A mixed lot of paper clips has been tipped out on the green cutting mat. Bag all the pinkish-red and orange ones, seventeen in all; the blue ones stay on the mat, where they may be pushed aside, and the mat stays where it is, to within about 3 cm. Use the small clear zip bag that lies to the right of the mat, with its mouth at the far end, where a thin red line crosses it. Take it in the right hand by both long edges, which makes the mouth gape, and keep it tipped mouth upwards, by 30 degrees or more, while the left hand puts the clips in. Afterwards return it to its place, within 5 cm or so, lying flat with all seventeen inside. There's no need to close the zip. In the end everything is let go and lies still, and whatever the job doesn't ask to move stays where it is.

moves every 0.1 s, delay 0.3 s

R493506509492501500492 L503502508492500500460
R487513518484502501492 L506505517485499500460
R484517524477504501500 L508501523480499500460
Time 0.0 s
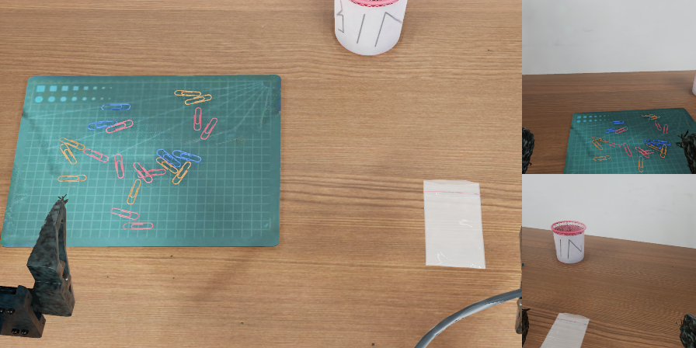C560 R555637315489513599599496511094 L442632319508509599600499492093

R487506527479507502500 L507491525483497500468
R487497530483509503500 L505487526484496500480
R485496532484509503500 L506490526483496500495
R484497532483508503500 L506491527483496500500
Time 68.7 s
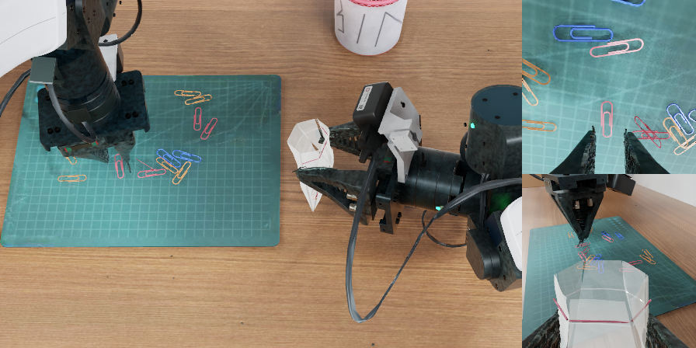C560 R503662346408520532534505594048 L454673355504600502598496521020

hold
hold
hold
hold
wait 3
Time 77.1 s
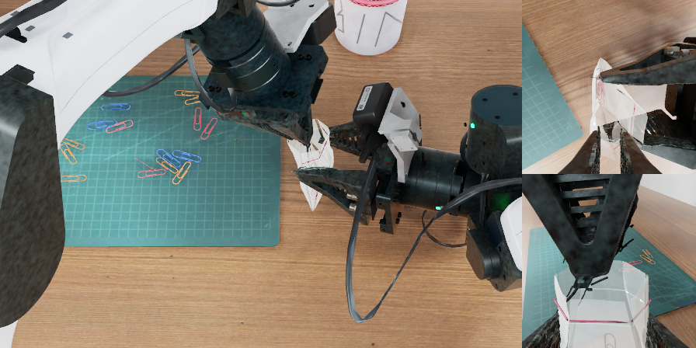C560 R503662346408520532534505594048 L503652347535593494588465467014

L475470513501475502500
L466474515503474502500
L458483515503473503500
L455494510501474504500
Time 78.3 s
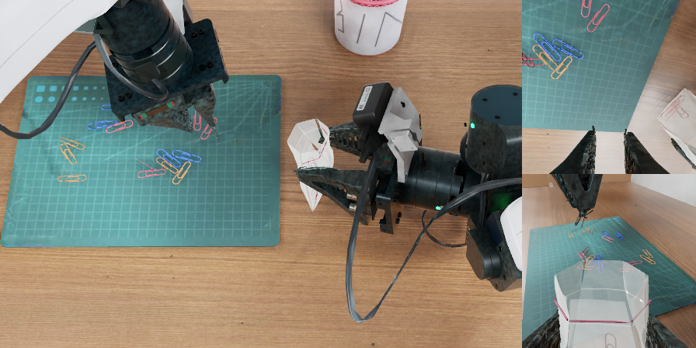C560 R503662346408520532534505594048 L478653352523597500594477527019

L466500507501481504500
L466506507500477505500
L468511507500475505500
L479516506499476505500
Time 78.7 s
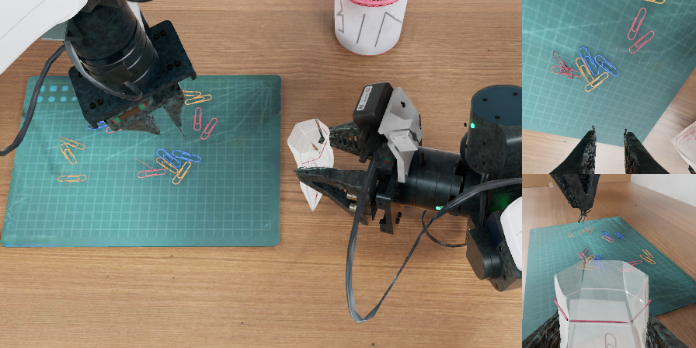C560 R503662346408520532534505594048 L468656354519598503588482544019

L487518504498478505500
L492519504498481504500
L495517501497487503500
L497517499496489503500
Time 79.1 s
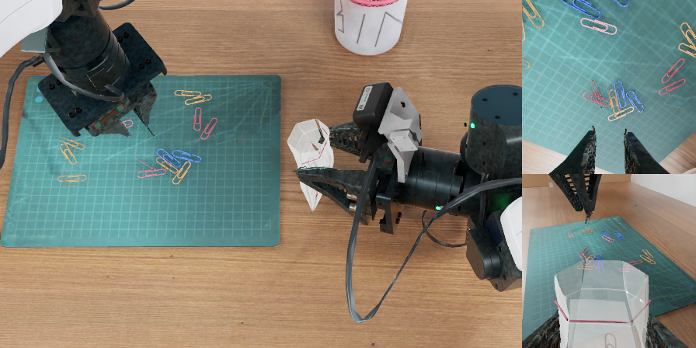C560 R503662346408520532534505594048 L459660357513599507576485563019

L498516500497490503500
L498516501497491502500
L499516500497492502500
L501515500497493502500
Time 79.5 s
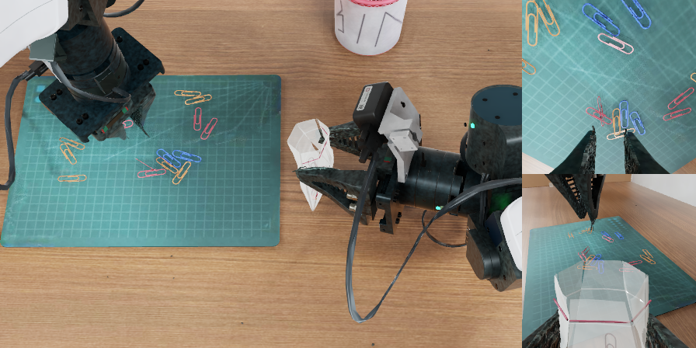C560 R503662346408520532534505594048 L458663358509599508568488573019

L501514500497493502500
L502514499497494502500
L502511499498496502500
L502508499498498501500
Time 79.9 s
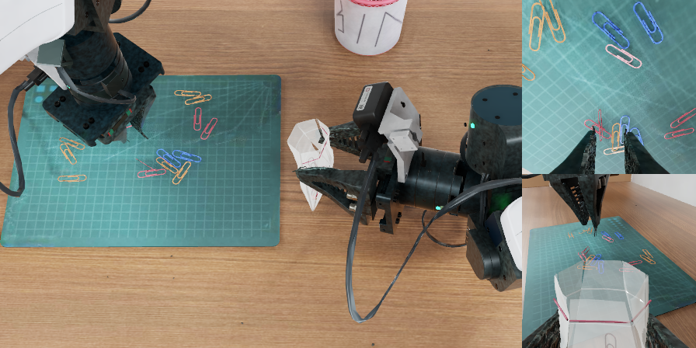C560 R503662346408520532534505594048 L456667359506599508560490579019

L502507498
L502506498
L502506499
L502506499
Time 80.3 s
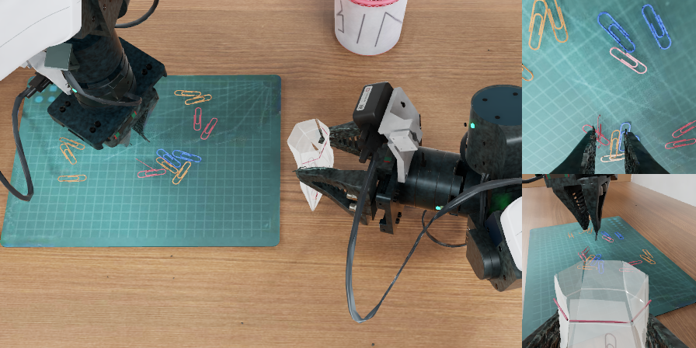C560 R503662346408520532534505594048 L456669359505600507557491582019

L502506499
L502505499
L502505499
L502504499
L502501500
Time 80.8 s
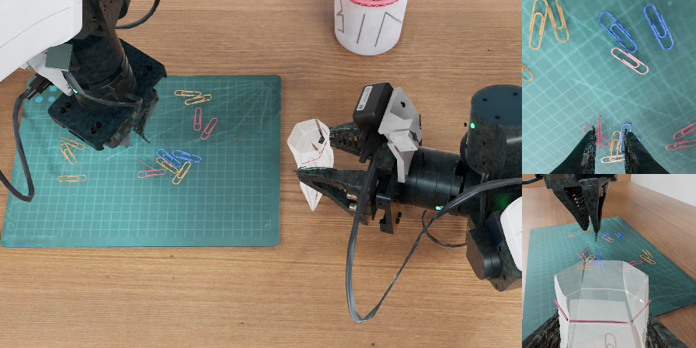C560 R503662346408520532534505594048 L456669359505600507556491582019

hold
hold
L503502499499506500500
L505505498498511498500
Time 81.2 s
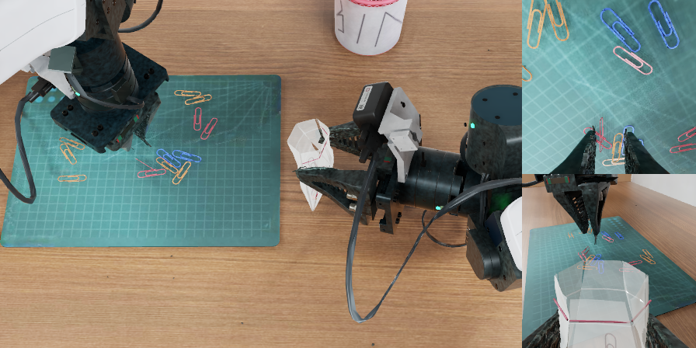C560 R503662346408520532534505594048 L457670359505600506557493582019

L507507496498516497500
L509508495497519496500
L507509495497515496500
L506512494496510497500
L504513494495506498500
L503514494495504498500
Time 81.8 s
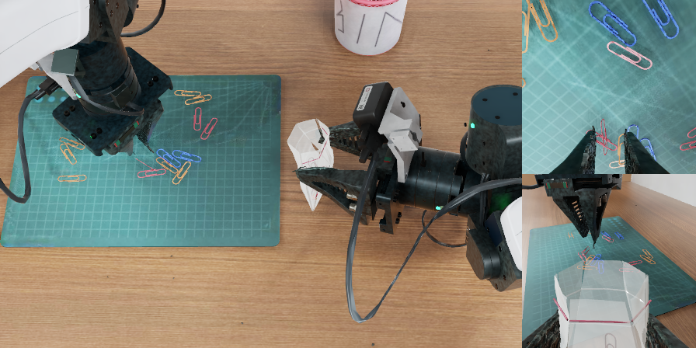C560 R503662346408520532534505594048 L458672358506600504566494575019

L503514494495503498500
L503513494495503498500
L503513494496502498500
L502513494495502498500
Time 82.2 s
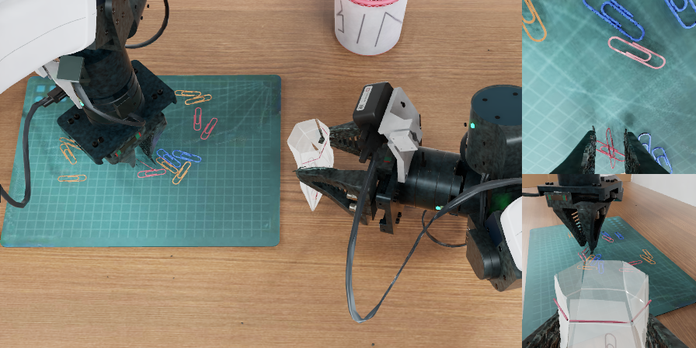C560 R503662346408520532534505594048 L458676357506600499569497572019

L502512494496502498495
L503511495496502498495
L502510494496502498494
L502509494496502498495
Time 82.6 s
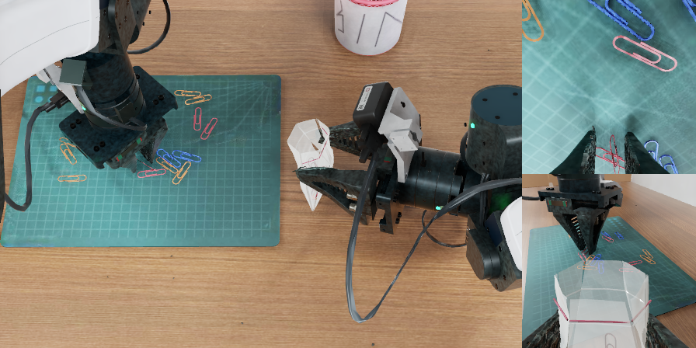C560 R503662346408520532534505594048 L458678356506600498570498572019

L502506495497502498495
L502503496498502498495
L502482502504502498495
L503461507510502497495
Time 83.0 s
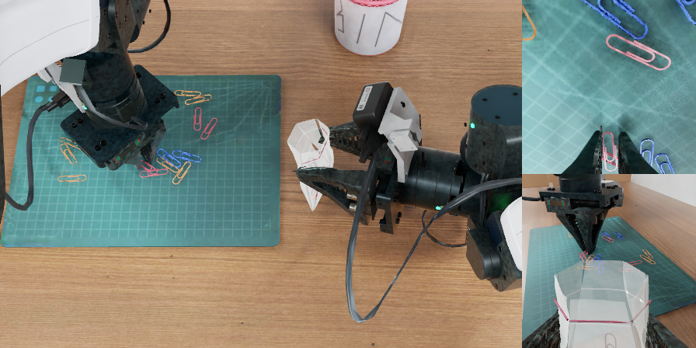C560 R503662346408520532534505594048 L458678357507600498570497572011

L503455509512502497495
L503451509513502497495
L503464506509502497507
L502478502505502498500
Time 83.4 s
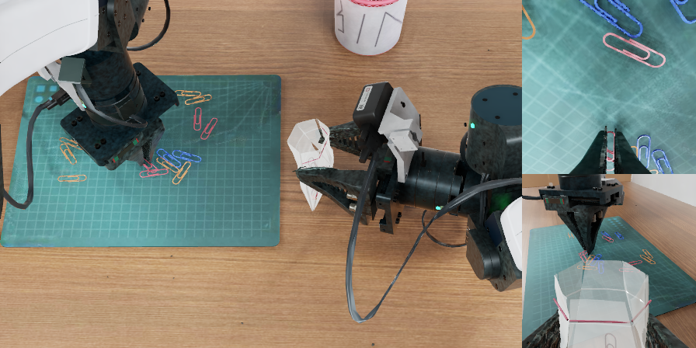C560 R503662346408520532534505594048 L459675357508600500570495572007

L502485501504502498500
L502486501504502498500
L502486501503502498500
L502486501503502498500
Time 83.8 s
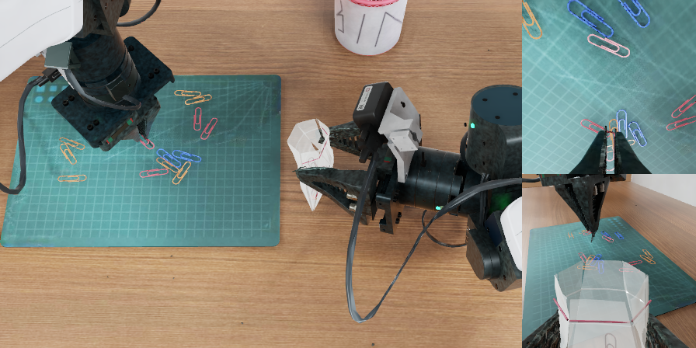C560 R503662346408520532534505594048 L459668359509599507570489571007

L502486501504502498500
L502486501504502498500
L502486501504502498500
L502486501504502498500
L502486501503502498500
L502486501504502498500
L502486501504502498500
L502486501504502498500
L502486501504502498500
L502486501504502498500
L502486501504502498500
L502485501504502498500
L502487502503502498500
L501491501
L501496501
L501496501
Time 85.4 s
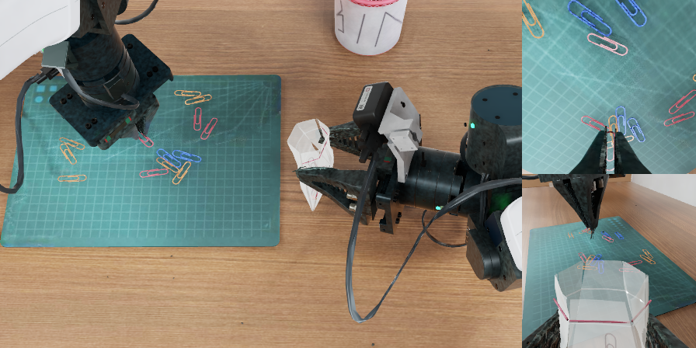C560 R503662346408520532534505594048 L459666359509599509570487570007

L501496501
L501496501
L501496501
L501496501
L500496501
L500496501
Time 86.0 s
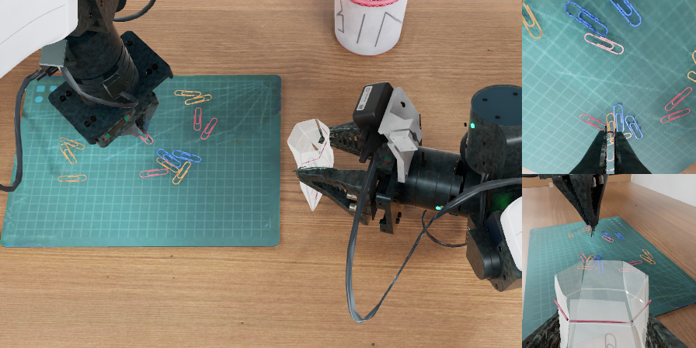C560 R503662346408520532534505594048 L459666359510599509571487570007

L500496502
L500496502
L509489501503507499500
L519482499504515497500
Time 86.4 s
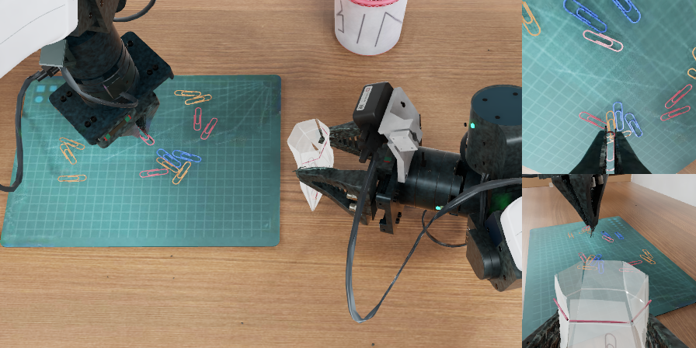C560 R503662346408520532534505594048 L460666359510599509571487569007

L527475499506522496500
L533472500507526495500
L534471502507527494500
L533471502507527494500
L533472502507528494500
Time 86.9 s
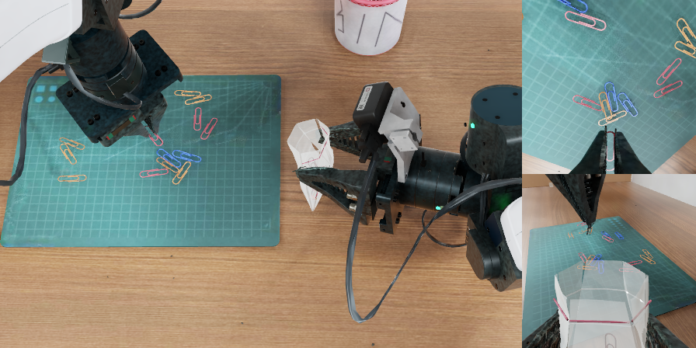C560 R503662346408520532534505594048 L464662357514599508579484559007

L534472501508528494500
L535471501508528494500
L535472500508528494500
L535473501508528493500
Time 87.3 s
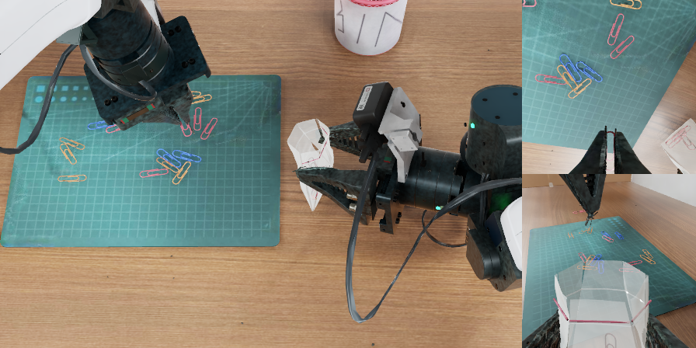C560 R503662346408520532534505594048 L474655355522597507591477535007

L535476500507528493500
L537482499506528494500
L539490499505528494500
L539502498504528495500
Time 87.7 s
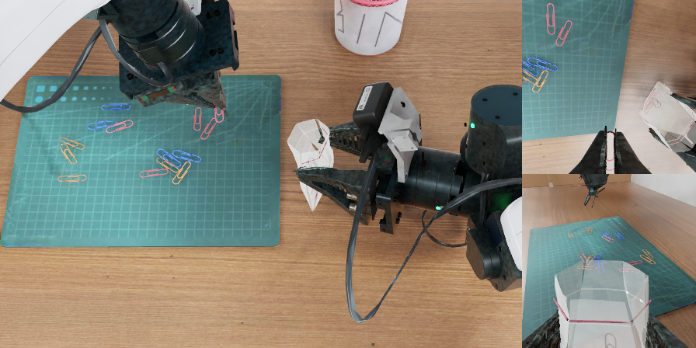C560 R503662346408520532534505594048 L483647354528596506595471511007

L536512498502525496500
L528515499501520497500
L522517500498513499500
L517518501497508500500
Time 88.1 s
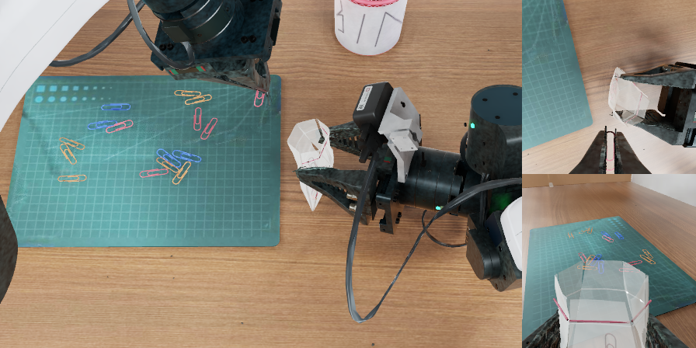C560 R503662346408520532534505594048 L495639352537593504591465479007

L515520502496505501500
L513520501496503501500
L512518501496502501500
L511517502496502501500
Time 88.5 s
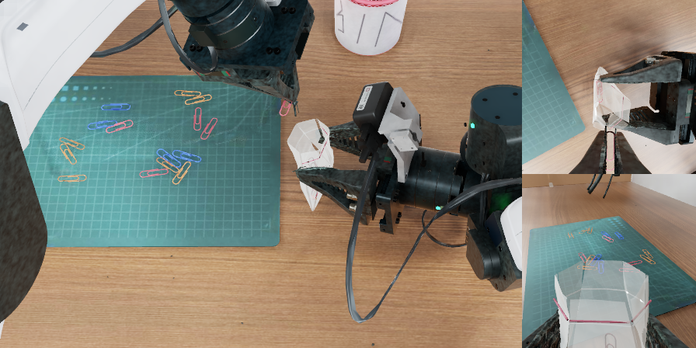C560 R503662346408520532534505594048 L501641351538592499587464467007

L512517502496501501500
L511518502495501501500
L510517501496501501500
L508514502497500501500
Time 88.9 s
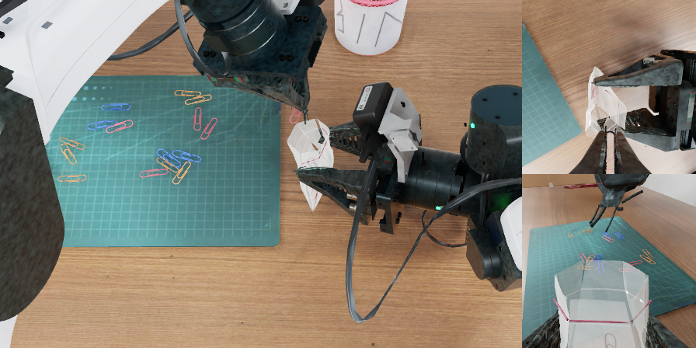C560 R503662346408520532534505594048 L503644350537593496587464466007

L506512502
L505512502
L505512503
L505512503
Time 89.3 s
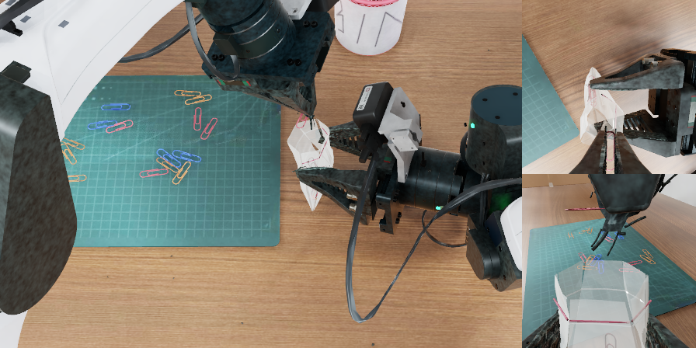C560 R503662346408520532534505594048 L504645350536593495587464466007

L505512503
L505512503
L505512503
L505512503
L505512503
L504510502
L504507502
L504507502
L504507502
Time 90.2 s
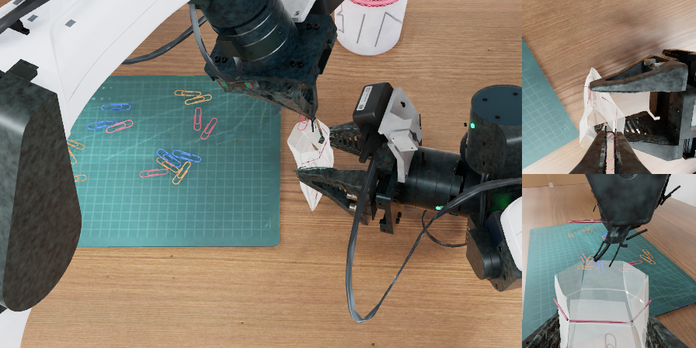C560 R503662346408520532534505594048 L504646350536593494587464466007

L504507502
L504507502
L504507502
L503506502
L502504502
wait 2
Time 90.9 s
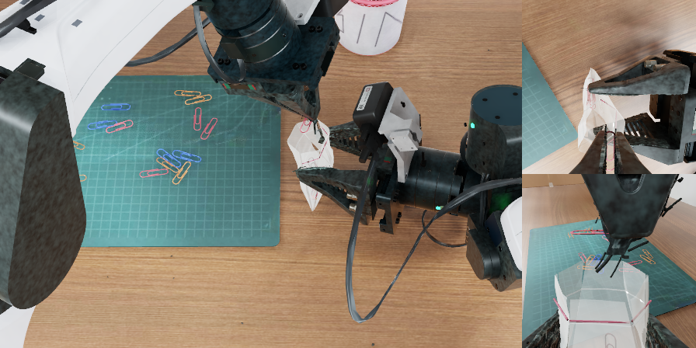C560 R503662346408520532534505594048 L505648350536593493587464466007

hold
L500508500499501501500
L499517499497502502500
L499518498496502502500
L499514498497502502500
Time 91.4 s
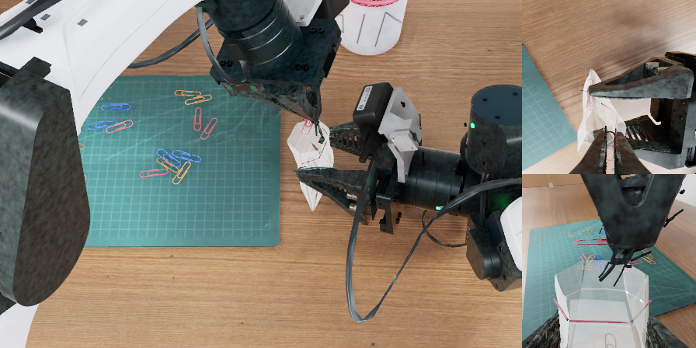C560 R503662346408520532534505594048 L505648350535593493587464467007

L499506499499502501514
L499506499499502501507
L499505498
L498505498
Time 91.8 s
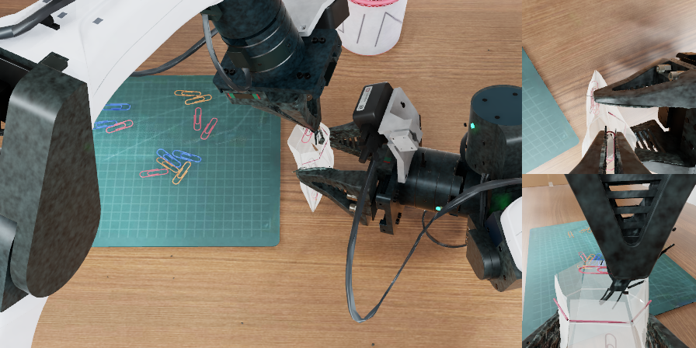C560 R503662346408520532534505594048 L505652350534593490588465468007

L492490501499498504500
L486475504500494507500
L474477515502491509504
L465486524503489510500
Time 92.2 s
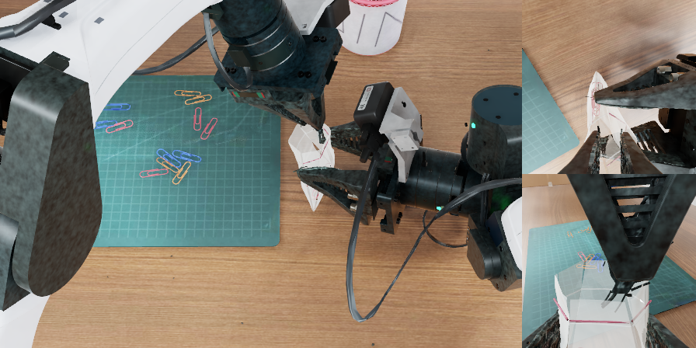C560 R503662346408520533534505594048 L506652351534594490588465468014

L466500520501490509500
L460514521499490509500
L458520519499490509500
L456522520500490510500
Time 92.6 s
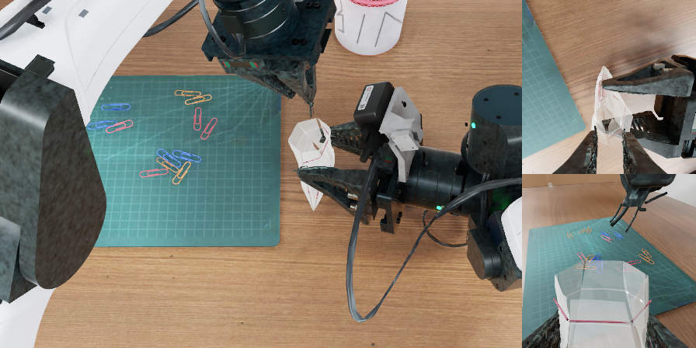C560 R503662346408520533534505594048 L502644354529595493591470472018

L456525520500490510500
L455530517499490511500
L456534514497491511500
L461539511496490511500
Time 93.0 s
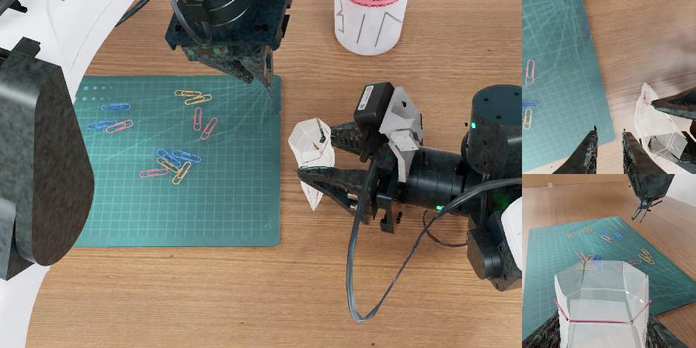C560 R503662346408520533534505594048 L492648361523597497595477481018

L467540509497490511500
L473538505497490510500
L478528499496493508500
L481525498496493508500
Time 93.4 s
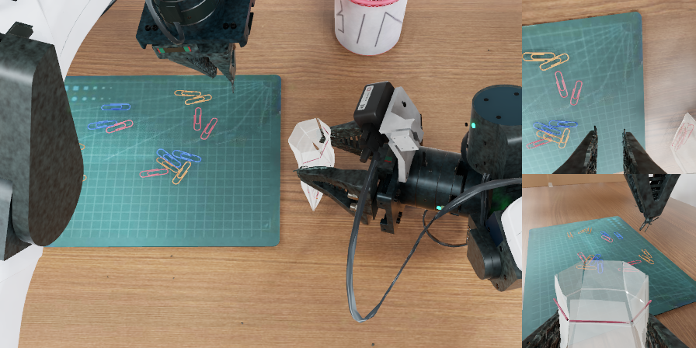C560 R503662346408520533534505594048 L483656369517599501598483489018

L484523499497493507500
L485525498497493507500
L486524496496494507500
L487522495496495506500
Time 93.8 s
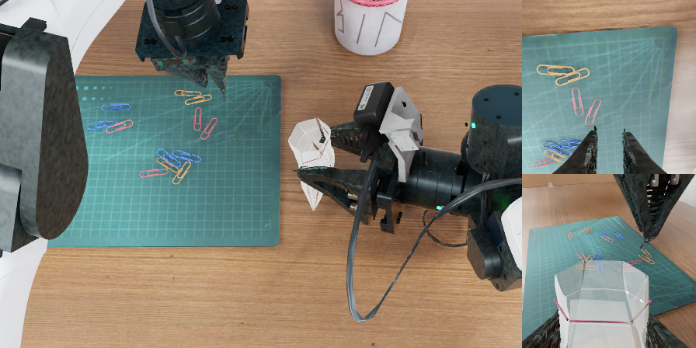C560 R503662346408520533534505594048 L480663371512599502599488495018

L488520495496496506500
L489519495496496506500
L489519495497496506500
L489517496497496505500
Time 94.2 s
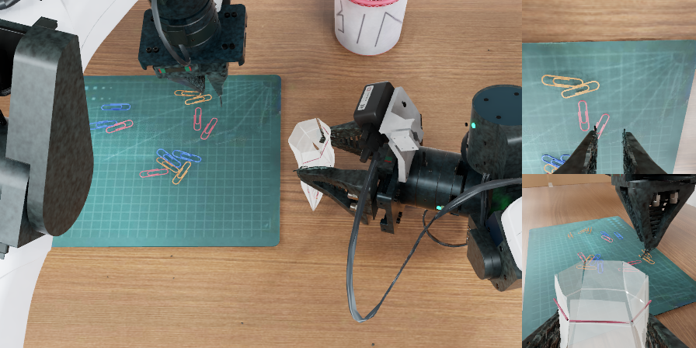C560 R503662346408520533534505594048 L479667372509600503600491499018

L489513495497497504500
L490512494497498504500
L490511494497498504500
L490510494497498504500
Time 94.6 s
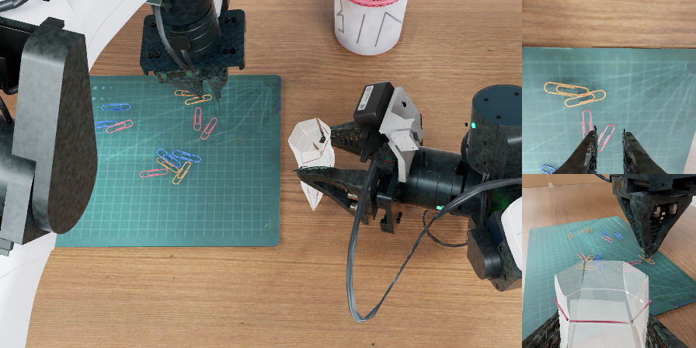C560 R503662346408520533534505594048 L478670373507600503600493502018

L490510493497499504500
L490510493497499504500
L491510493497499504500
L491510493497499504500
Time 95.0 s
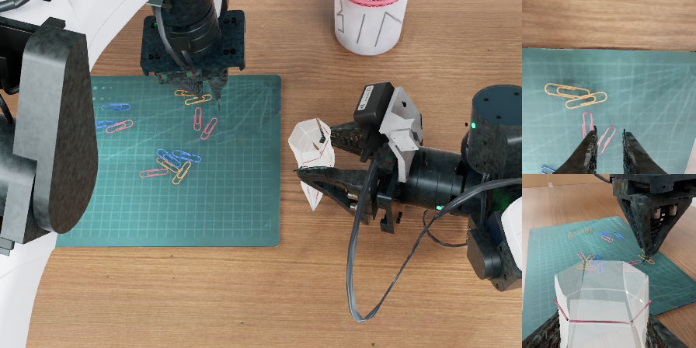C560 R503662346408520533534505594048 L478671373506600503600494503018

L491510493497499503500
L491510493497499503500
L491510492496499503500
L491509493496499503500
L491509493497499503500
L491509493497499503500
L491509493497499503500
L491509493497499503500
L491509493497499503500
L491509493496499503500
L491508493496499503500
L492507494497499503500
L493506495498499503500
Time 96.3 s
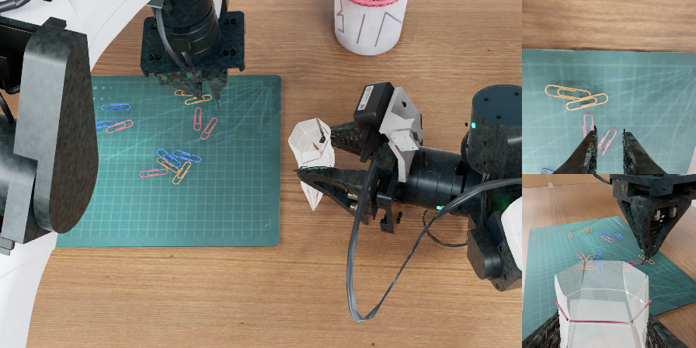C560 R503662346408520533534505594048 L478671373506600503600494503018

L493506495498499503500
L493505495498499503500
L493505495498499502500
L493505495498499502500
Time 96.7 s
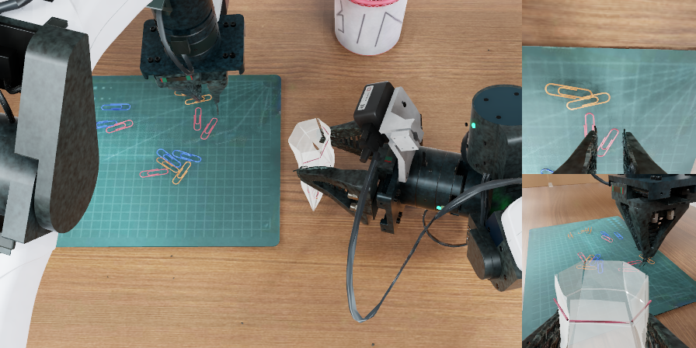C560 R503662346408520533534505594048 L478672373505600502600495503018

L490507494497499505500
L487508494497499508500
L487512493496499508500
L489516493495499507500
L492517493495500505500
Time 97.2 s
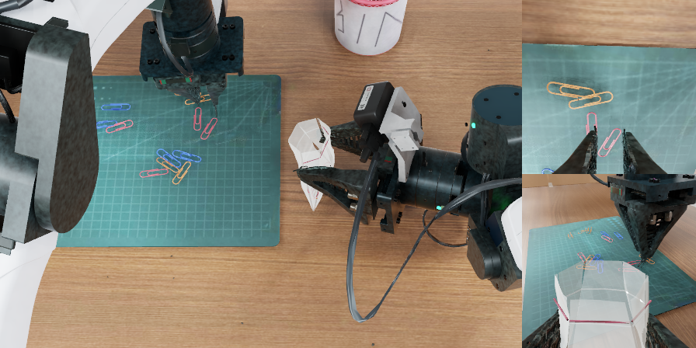C560 R503662346408520533534505594048 L477672372504600501600496504018

L493516494495500504500
L494514494496500504500
L494514495496500503500
L494513495496500503495
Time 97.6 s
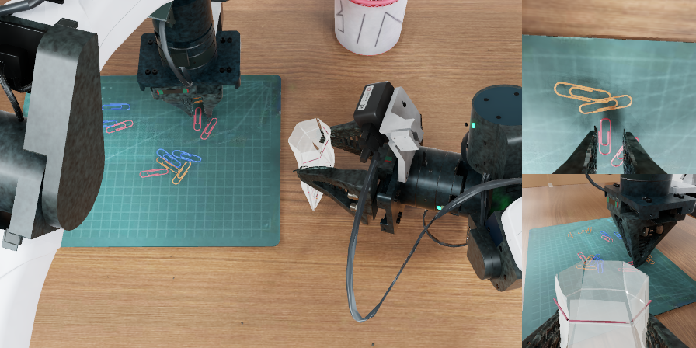C560 R503662346408520533534505594048 L475677371499600497600501504018

L495512495496500503495
L494511495497500503494
L494510495497500503495
L495506496498500503495
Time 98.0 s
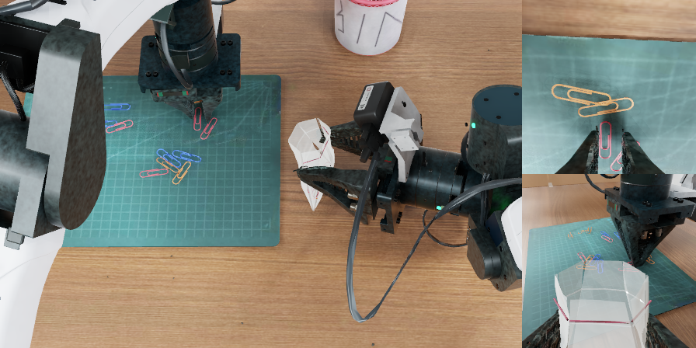C560 R503662346408520533534505594048 L475677371499600497600501504015

L496503496498500502495
L498482501503500500495
L498461506508500499500
L510446497508505493500
